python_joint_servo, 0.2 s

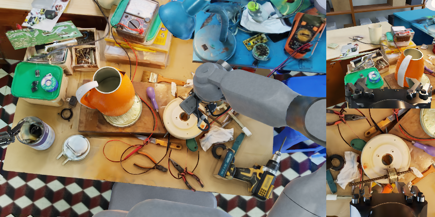R joints -125 -70 72 98 25 -7 -48, 463 -74 150, 8 1 -100, 61 79 5, 55. L joints 135 -51 -111 -122 -56 32 48, 297 463 334, 78 -28 -56, -33 -94 0, 88. Camera 108 -4 1302, 27 4 -96, 16 -99 0
right.servo_j([-2.187, -1.218, 1.255, 1.709, 0.439, -0.127, -0.835])
right.gripper.move(0.055)
left.servo_j([2.360, -0.898, -1.935, -2.127, -0.979, 0.558, 0.830])
left.gripper.move(0.088)

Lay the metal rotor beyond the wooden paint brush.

right.servo_j([-2.204, -1.293, 1.264, 1.651, 0.416, -0.080, -0.872])
right.gripper.move(0.054)
